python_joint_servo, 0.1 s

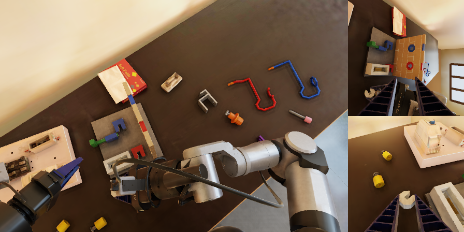R joints -51 -42 47 -131 -55 55 -80, 304 110 54, 21 83 -52, 97 -24 0, 30. L joints 46 103 64 -132 128 31 37, 375 149 215, 54 -66 -52, 12 -55 82, 37. Camera 191 -20 810, 32 -14 -94, -39 -92 0
right.servo_j([-0.890, -0.738, 0.825, -2.283, -0.956, 0.963, -1.398])
right.gripper.move(0.030)
left.servo_j([0.798, 1.803, 1.112, -2.309, 2.227, 0.536, 0.648])
left.gripper.move(0.037)

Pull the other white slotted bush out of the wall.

right.servo_j([-0.932, -0.700, 0.858, -2.244, -0.952, 1.030, -1.367])
right.gripper.move(0.000)
